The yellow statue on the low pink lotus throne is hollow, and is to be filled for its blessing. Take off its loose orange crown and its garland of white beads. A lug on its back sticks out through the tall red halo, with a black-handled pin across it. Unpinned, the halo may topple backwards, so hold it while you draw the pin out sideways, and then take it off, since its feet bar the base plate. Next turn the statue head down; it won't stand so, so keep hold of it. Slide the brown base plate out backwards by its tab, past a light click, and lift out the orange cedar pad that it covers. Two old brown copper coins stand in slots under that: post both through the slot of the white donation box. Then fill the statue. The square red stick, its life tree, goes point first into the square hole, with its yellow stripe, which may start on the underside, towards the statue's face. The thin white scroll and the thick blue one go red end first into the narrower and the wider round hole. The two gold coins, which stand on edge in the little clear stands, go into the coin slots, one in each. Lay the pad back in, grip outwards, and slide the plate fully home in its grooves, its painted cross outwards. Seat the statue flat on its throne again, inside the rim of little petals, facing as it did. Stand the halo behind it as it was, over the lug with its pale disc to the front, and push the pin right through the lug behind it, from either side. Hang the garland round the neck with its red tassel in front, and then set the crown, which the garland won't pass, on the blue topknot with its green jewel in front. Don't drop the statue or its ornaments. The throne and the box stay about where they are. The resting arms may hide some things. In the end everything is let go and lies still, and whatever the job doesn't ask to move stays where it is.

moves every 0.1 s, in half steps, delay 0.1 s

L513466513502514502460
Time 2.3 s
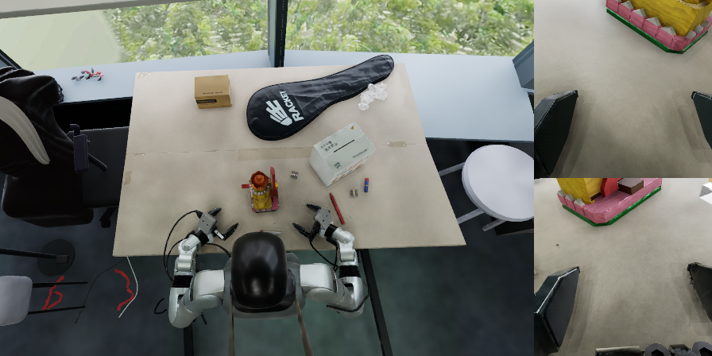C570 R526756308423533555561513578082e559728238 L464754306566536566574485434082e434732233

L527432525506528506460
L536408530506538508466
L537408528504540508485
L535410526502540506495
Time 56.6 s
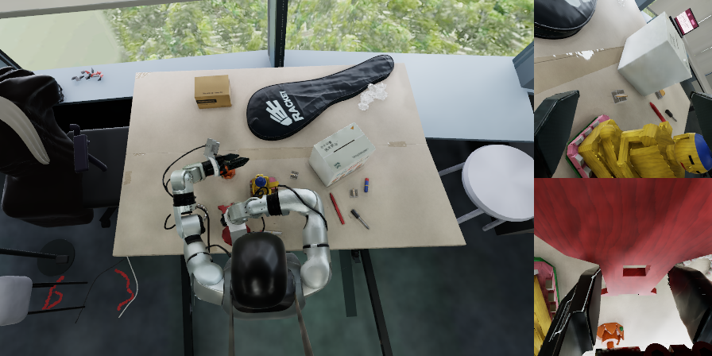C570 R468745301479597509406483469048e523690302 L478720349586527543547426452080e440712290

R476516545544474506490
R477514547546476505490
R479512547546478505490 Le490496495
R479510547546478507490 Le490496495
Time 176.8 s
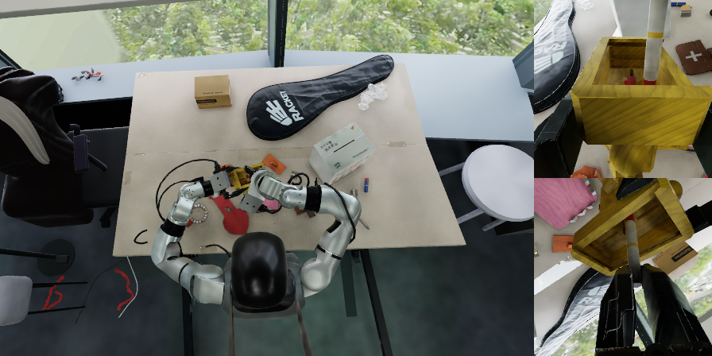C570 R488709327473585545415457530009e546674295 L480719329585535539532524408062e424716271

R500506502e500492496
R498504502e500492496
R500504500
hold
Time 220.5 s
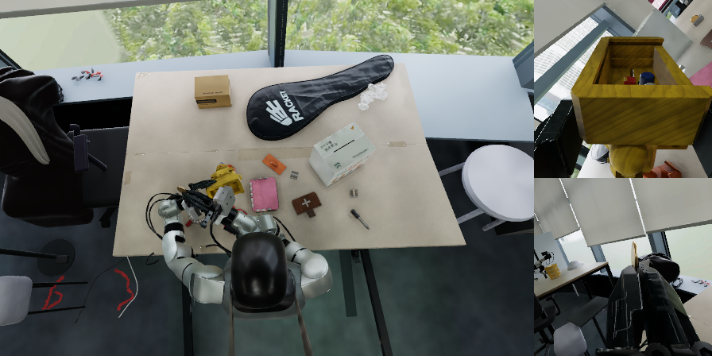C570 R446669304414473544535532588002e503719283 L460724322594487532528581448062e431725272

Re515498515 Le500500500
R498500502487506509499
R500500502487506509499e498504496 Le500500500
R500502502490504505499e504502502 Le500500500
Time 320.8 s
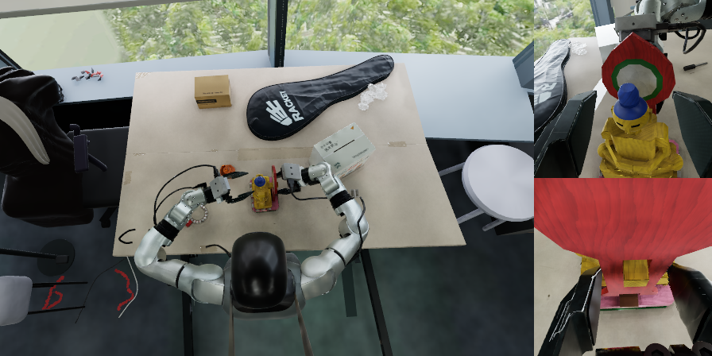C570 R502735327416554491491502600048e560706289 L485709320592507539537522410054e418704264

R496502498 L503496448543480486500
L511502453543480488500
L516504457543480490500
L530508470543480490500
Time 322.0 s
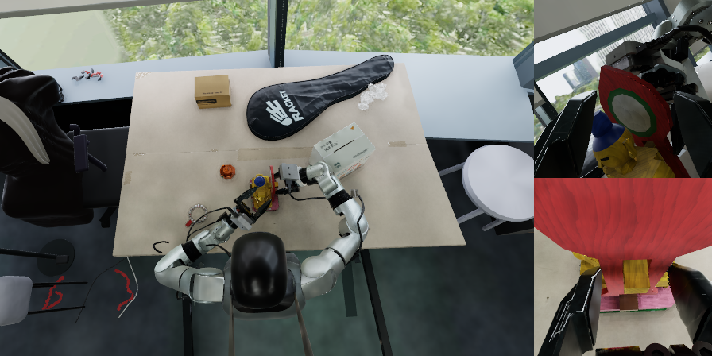C570 R501735327417555491491502600048e559705289 L497712315574469560566553447054e427726262

L520508501
L518508501504498500500
L518508501504498500500e520520501
L518508501502498500500
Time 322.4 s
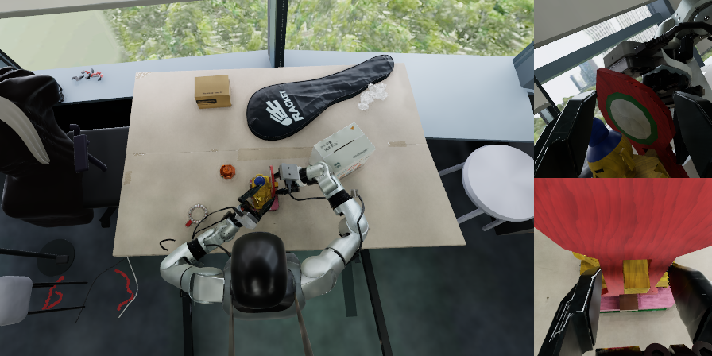C570 R501735327417555491491502600048e559705289 L500712317572467561567555450054e429728263

L512506497
L506506496
L504504492
L504504492
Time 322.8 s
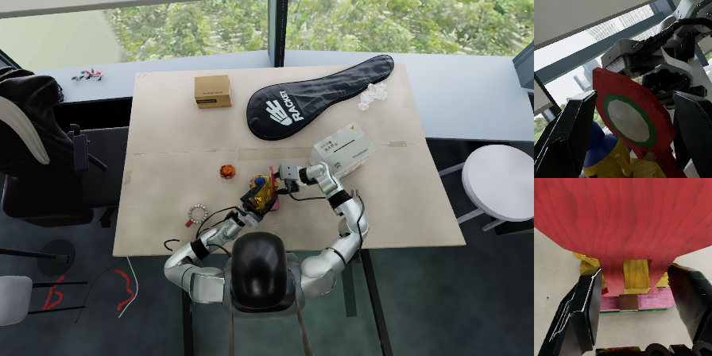C570 R501735327417555491491502600048e559705289 L501712317572467562567555451054e431730263

L504502492
L504502492
L504502492
L504502494
L504502496
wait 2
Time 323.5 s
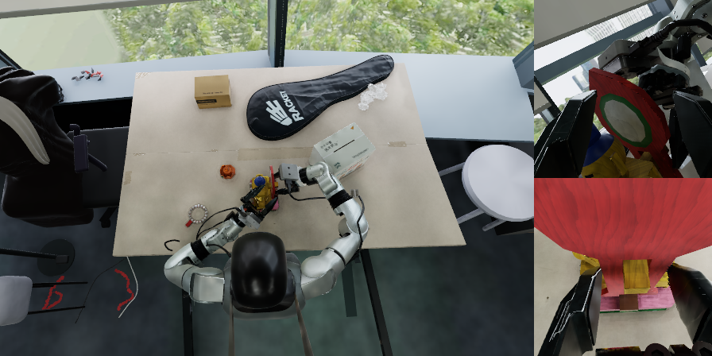C570 R501735327417555491491502600048e559705289 L501713316572467561567555450054e431730263

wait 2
R500502500 L504494508
R498502500500500502490 L507490516500498498500
L505490518
L503496518
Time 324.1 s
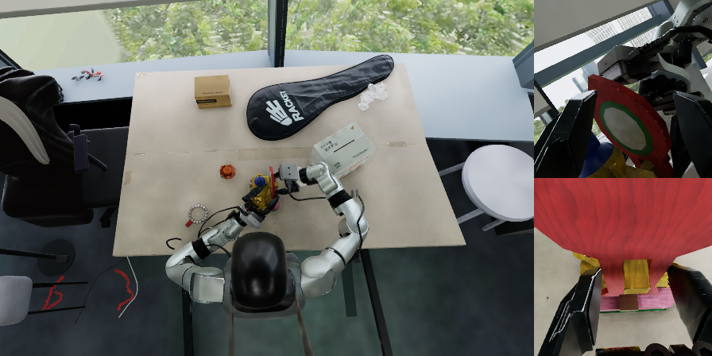C570 R501735327417554491491501600048e559705289 L503711318572466561567555451054e432730264

L503496518
R498504500498500502490 L505494518
R498504500 L507494516
L507494516
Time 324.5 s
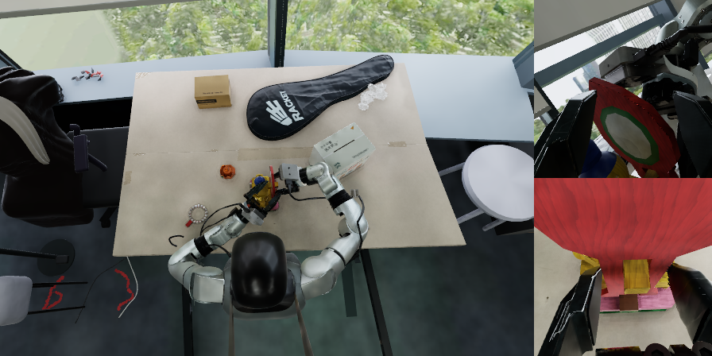C570 R501735327416554491490502600048e559705289 L504710320572466561567555451054e433730266

L505496514
L501500510
L500500506
L500500504
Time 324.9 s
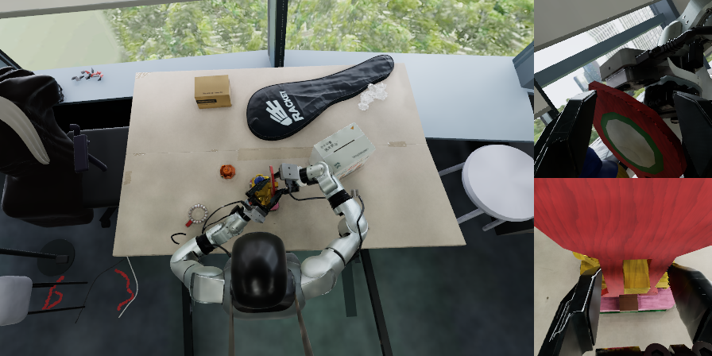C570 R501735327416554491490502600048e559706289 L505710321572467561568555451054e434731268

L500500504
hold
hold
hold
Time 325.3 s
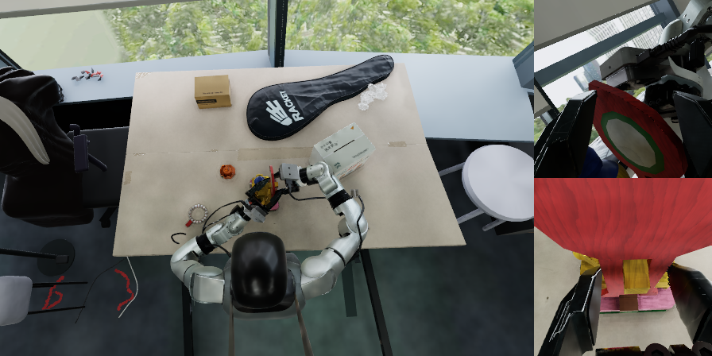C570 R501735327416554491490502600048e559706289 L505710321571467562568555451054e434731268

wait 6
L498498500
L496498502
R498502500500502502519
R498502500500502502519
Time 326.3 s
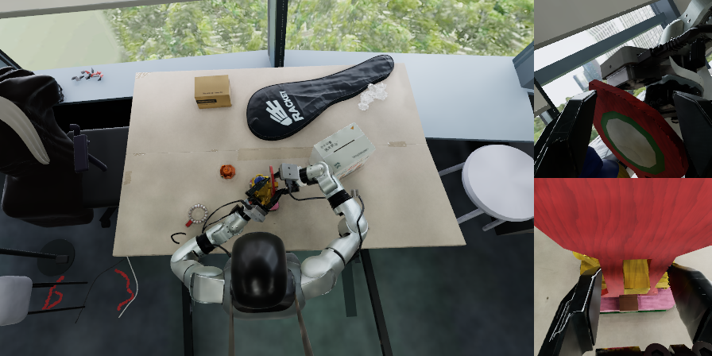C570 R501735327416554491490502600049e559706289 L505710321571467562568554450054e434731268

R498502500500502502516
R496488506
R496486506
R498488504
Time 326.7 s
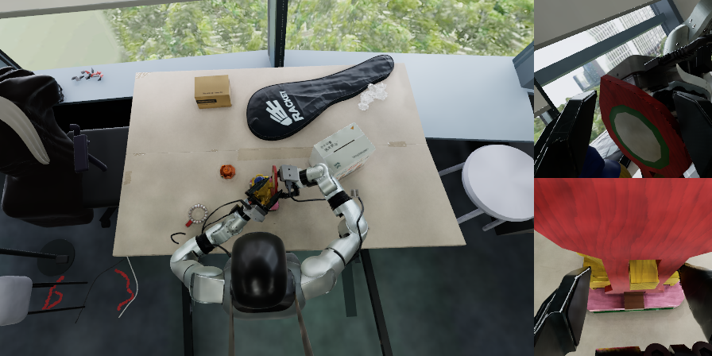C570 R501737326416554490491504600065e559706288 L505710321572467561568554450054e434730268

R498490504
R518482505
R538472506
R550466505
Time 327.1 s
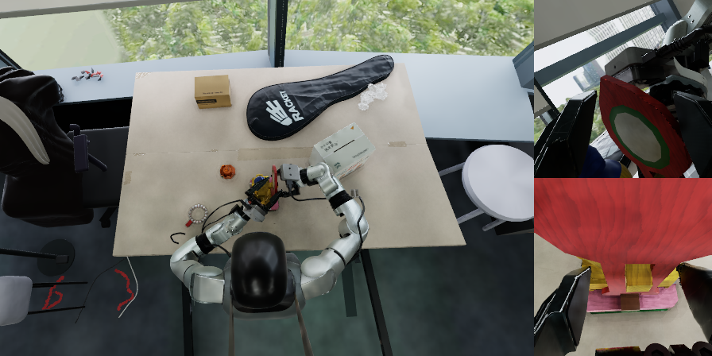C570 R504734327416554491491502600065e561705288 L504710321572467561568554451054e434730268

R552464505
R557464489494510494500
R560464471491518485500
R550470463489518485500
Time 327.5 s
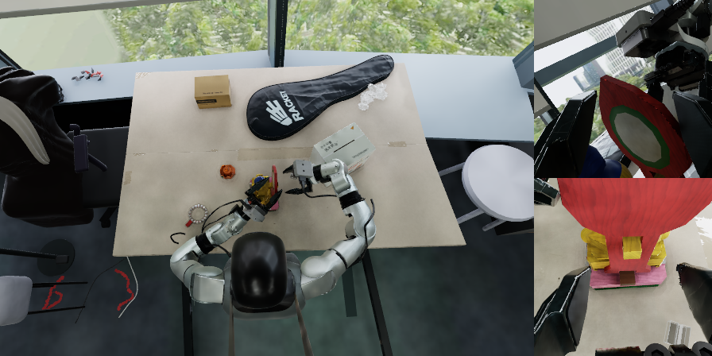C570 R515727326418557496497503600065e565699284 L504710321572467561568554451054e434730268

R544482456485520485500
R551486453483524483500
R544490460487520485500
R542498458485520483467
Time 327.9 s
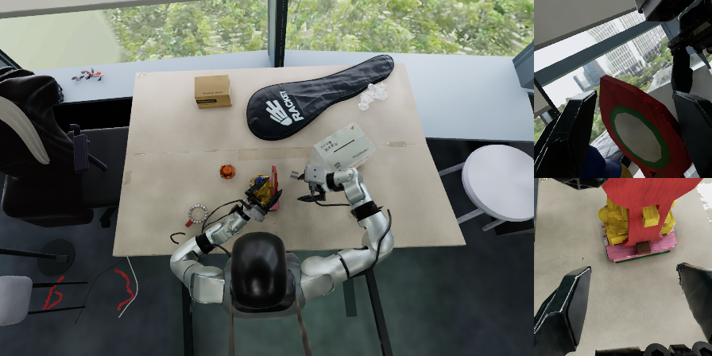C570 R524723319424566501510510599065e571691274 L504710321571467561568554451054e434730268

R551502455483522481467
R544504464487520483479
R542510464487518483500
R552516461483522479500
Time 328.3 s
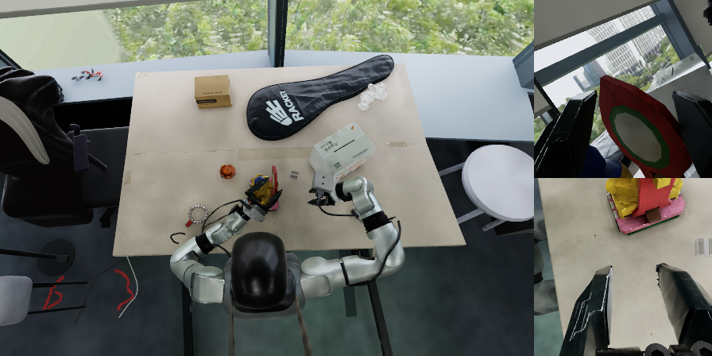C570 R531723313432573504521514597033e573683266 L504710321571467562568554451054e434730268

R546516470485518483500
R544522470485520483500
R554530467483524477500
R568538460480528469500
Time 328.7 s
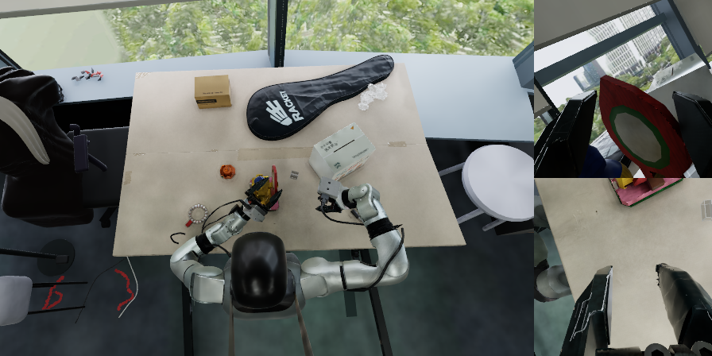C570 R540726307443582506535517592033e572677261 L504710321571467562568554451054e434730268

R568542464480528469500
R572548470478528467500
R575550476478528465500
R577550484480528463500
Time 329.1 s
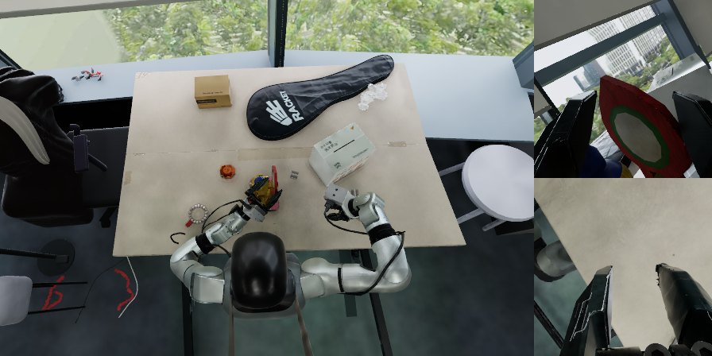C570 R550732302459591504551519584033e571674259 L504710321571467562568554451054e434730268

R577548492482526461500
R576546502482526459500
R582544510484528457500
R579536518486528457500
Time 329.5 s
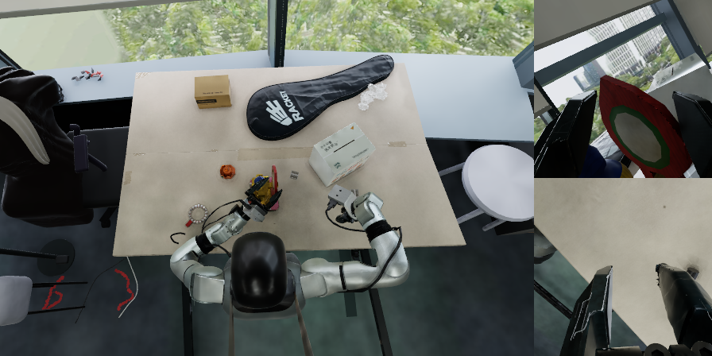C570 R559741302478598498563516576033e573680263 L504710321571467562568554451054e434730268

R573528522488524461500
R565522518490522465500
R557520511490518471500
R548516509491516475500
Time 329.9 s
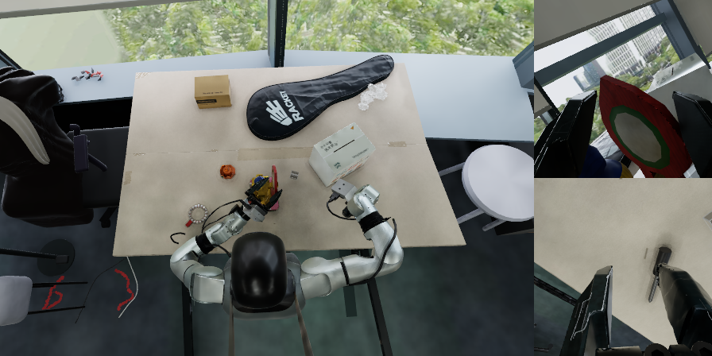C570 R567744307495600495572507569033e573688270 L504710321571467562568554451054e434730268

R540514508491512479500
R536512504493510482500
R534510502493510484500
R530510502495510486500
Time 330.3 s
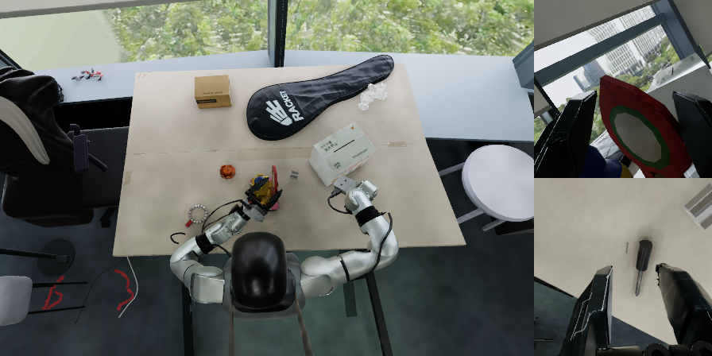C570 R571746310503600493575502566033e572691274 L504710321571467562568554451054e434730268

R528510504495508488500
R528510504495508488500
R524508501497506490500
R520506495496506492500
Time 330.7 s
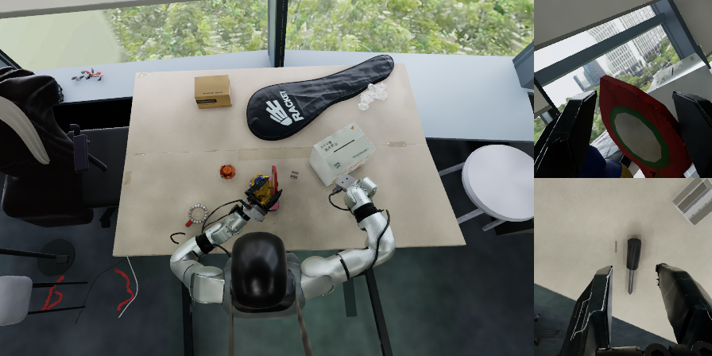C570 R573747312506599492576501565033e571692276 L504710321571467562568554451054e434730268

R514504493496504494500
R514504493496504494500
R512502495498504494500
R514502495498504494500
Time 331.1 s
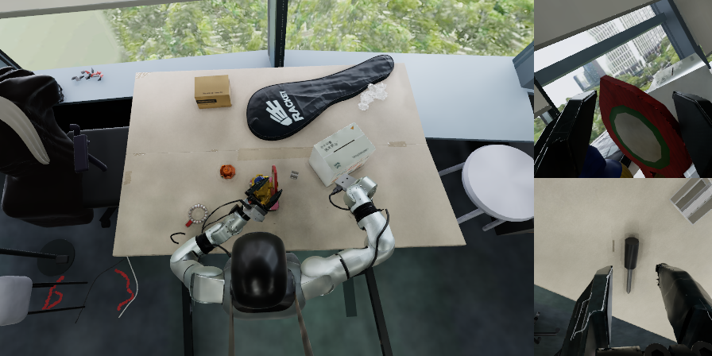C570 R574747311507599491577500564033e571692276 L504710321571467562568554451054e434730268

R510502497
R508502496
R504502496
hold
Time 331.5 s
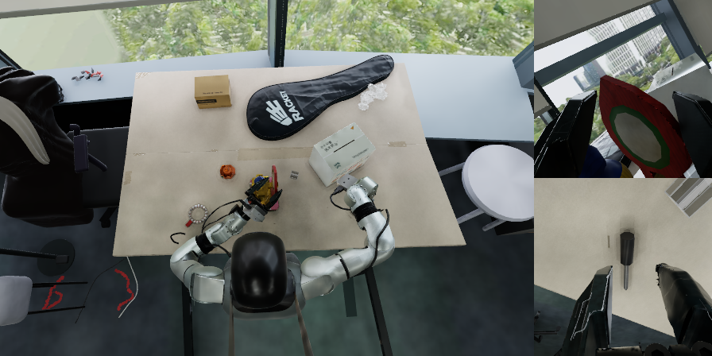C570 R575747311509599490577499563033e571692276 L504710321571467562568554451054e434730268

hold
hold
hold
R502528496
R504558492 L498500500
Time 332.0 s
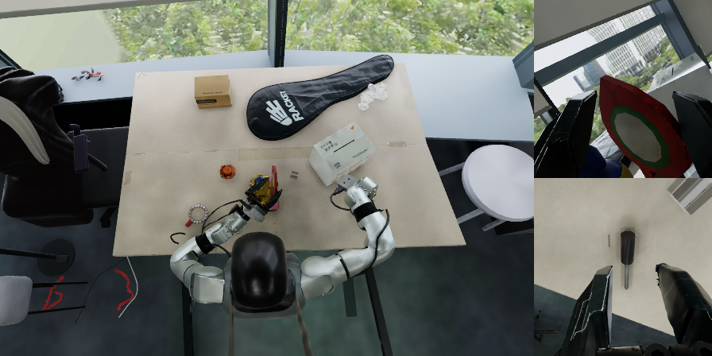C570 R576750310510599489578499563033e571694276 L504710321571467562568554451054e434730268

R500562494 L496500500
R502546502 L494500500
R500530506 L494500498
R500522504 L494500498
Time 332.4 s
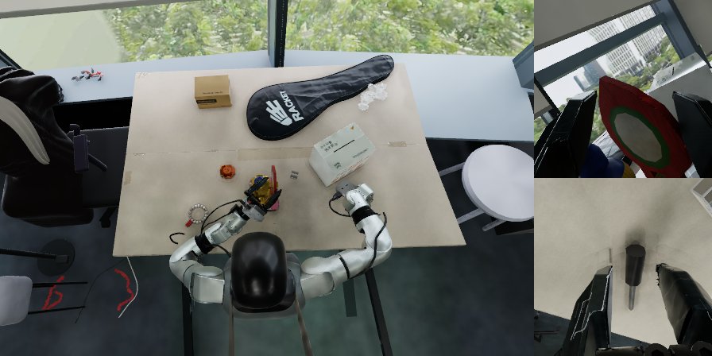C570 R576758309510599489578499563033e571698275 L504709321571467562568555451054e434730268

R498512504 L496500500
R498504502
hold
hold
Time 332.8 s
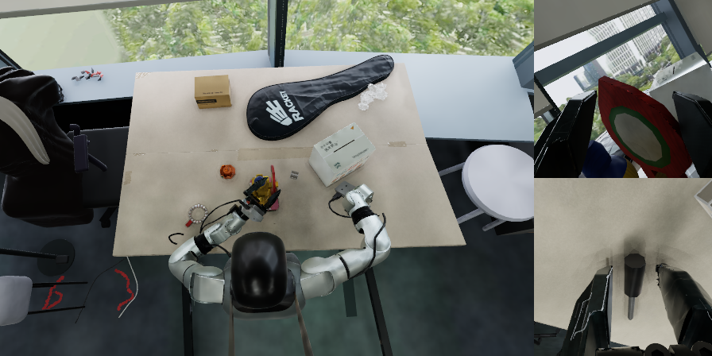C570 R576760309510599490578499563033e571699276 L503709321571467562568555451054e433730267

R498500502500498502467
R498500502500498502467
R498500500500500502482
R500500500500500500487
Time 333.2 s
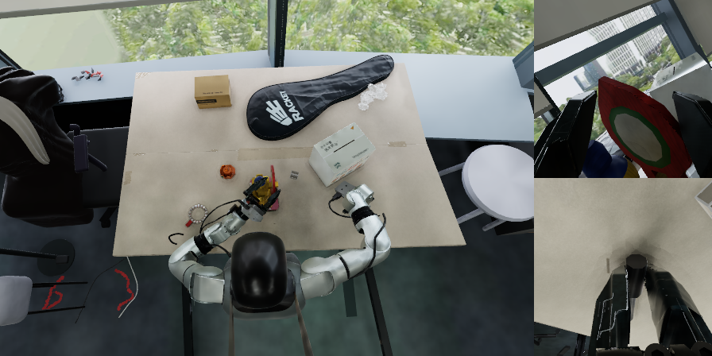C570 R576760309509599490578499563013e571699275 L503709321571467562568554451054e433730267

R500500500500500500487
R500500500500500500487
R500484500
R500466500
R500470500
R498474498
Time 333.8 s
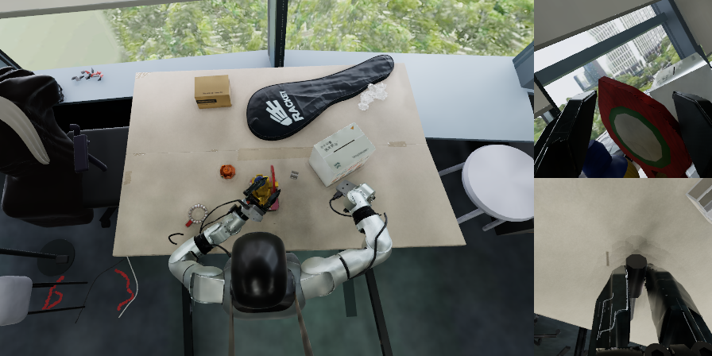C570 R576756309509599490578499563013e571697275 L503709321571467562568554451054e433730267

R500476498
R504470500
R502476500
R502480500
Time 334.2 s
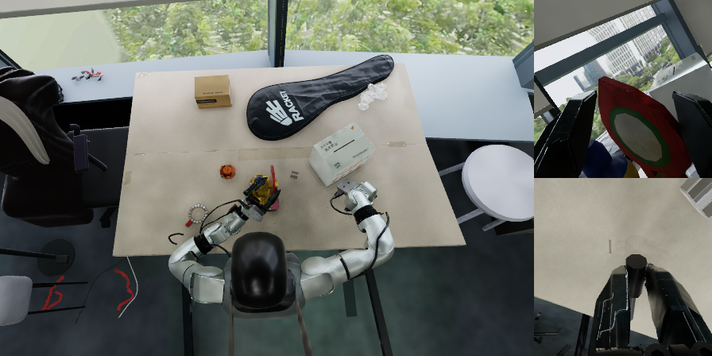C570 R576752309508599490578500563013e572694275 L503709321571467562568554451054e433730267

R502482500
R502482500
R504480500
R502484500
